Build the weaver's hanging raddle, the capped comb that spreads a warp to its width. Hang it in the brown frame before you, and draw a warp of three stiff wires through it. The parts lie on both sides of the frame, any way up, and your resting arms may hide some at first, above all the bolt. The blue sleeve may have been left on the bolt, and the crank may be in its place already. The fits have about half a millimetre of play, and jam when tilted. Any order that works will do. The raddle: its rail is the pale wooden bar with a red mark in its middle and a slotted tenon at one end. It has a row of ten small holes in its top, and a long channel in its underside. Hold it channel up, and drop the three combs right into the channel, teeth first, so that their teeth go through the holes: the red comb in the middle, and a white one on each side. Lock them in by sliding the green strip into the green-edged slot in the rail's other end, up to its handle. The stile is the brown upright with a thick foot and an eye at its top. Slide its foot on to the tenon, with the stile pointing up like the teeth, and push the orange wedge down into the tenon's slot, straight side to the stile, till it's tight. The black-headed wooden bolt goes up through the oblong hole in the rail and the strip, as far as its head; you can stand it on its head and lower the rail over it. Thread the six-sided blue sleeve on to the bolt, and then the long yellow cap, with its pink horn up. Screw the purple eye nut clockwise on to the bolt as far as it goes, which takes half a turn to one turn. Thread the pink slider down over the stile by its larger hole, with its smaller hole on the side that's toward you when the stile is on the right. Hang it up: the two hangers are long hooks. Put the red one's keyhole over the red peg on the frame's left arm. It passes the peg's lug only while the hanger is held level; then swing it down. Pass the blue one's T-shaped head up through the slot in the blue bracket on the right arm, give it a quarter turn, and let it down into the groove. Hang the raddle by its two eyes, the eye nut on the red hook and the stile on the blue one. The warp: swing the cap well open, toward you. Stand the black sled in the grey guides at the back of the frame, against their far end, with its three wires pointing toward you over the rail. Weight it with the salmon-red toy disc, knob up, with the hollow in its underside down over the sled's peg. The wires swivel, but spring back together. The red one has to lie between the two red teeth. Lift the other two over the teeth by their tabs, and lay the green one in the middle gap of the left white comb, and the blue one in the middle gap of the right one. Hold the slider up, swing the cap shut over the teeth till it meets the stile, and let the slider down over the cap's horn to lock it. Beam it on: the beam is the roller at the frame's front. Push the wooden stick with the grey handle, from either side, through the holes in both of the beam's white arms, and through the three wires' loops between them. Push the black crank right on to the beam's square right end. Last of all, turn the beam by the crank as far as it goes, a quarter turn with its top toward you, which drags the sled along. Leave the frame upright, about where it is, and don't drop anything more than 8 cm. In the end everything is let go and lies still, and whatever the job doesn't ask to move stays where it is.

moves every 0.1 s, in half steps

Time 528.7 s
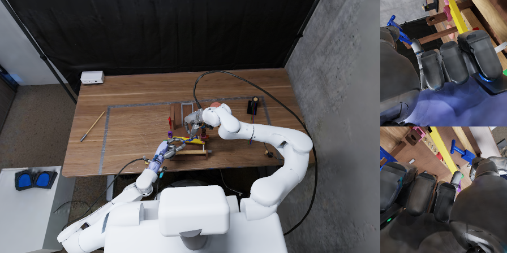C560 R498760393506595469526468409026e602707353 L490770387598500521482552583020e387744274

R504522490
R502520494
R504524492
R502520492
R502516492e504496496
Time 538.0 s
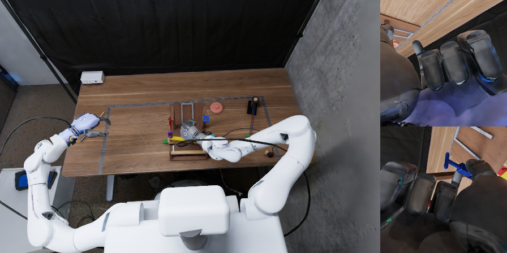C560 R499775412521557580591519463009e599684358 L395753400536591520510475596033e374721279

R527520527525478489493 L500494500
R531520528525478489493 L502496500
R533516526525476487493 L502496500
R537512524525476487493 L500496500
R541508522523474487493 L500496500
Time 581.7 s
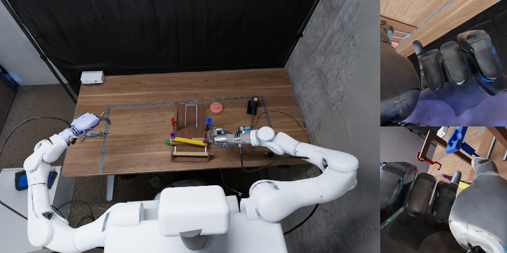C560 R528767405453521586587499548025e625684321 L395752400537591520510475596033e374722279

R512494511
hold
hold
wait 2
R491502516
R483506527500498498500
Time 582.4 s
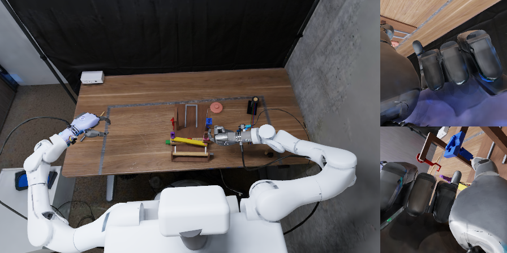C560 R528767408452520585587498550025e624684324 L395752400537591520510475596033e374722279

R487502523
R491504520
R491506520
R489504519
R491502516
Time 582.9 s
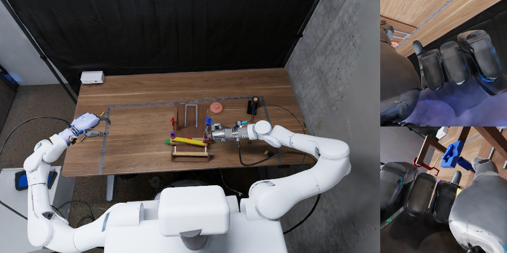C560 R525768412451520585586497550025e621682332 L395752400537591520510475596033e374722279

R493502514
R493502514500498500500e496508510
R493502512e496508510
R496504508500500500491
R498508504498500500491
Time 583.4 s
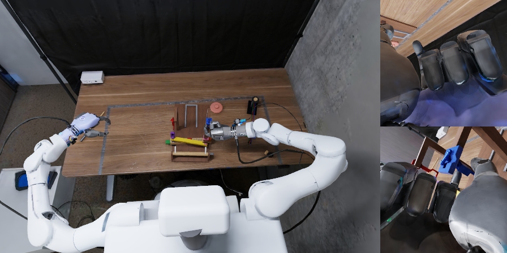C560 R523769415450521584586497551021e619683335 L395752400537591520510475596033e374722279

R498504502
hold
hold
hold
R500500500500500500483
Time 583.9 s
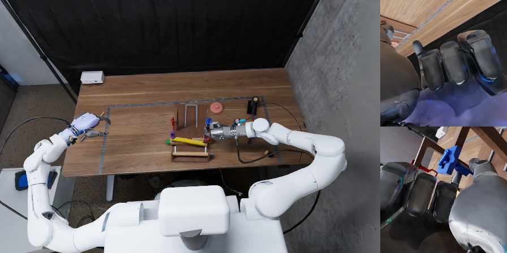C560 R523769415451521584586498551018e619683335 L395752400537591520510475596033e374722279

R500500500500500500483
R500500500500500500493
R500500500500500500493
R500500500500500500493
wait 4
R500498500504500504493
R500496500506502506493
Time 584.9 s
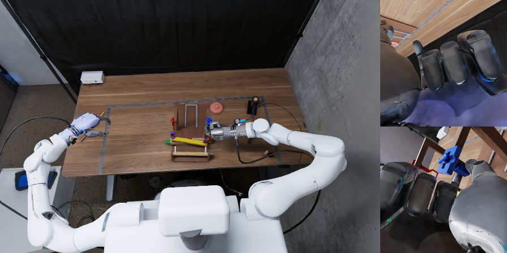C560 R523769415450519585586498551010e619684335 L395752400537591520510475596034e374722279

R502498498504516504493
R502500498502530502493
R500500496500534502493
R500500496498534502493
R500500494498534500493
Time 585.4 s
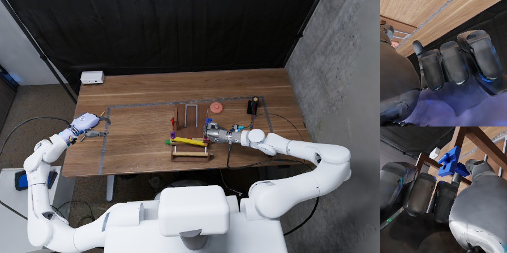C560 R523769415474517595596499527009e622686329 L395752400537591520510475596034e374722279

R500502494500534500493
R498502494500536500493
R498502494498536502493
R498502494498534502493
R498504496498532500493
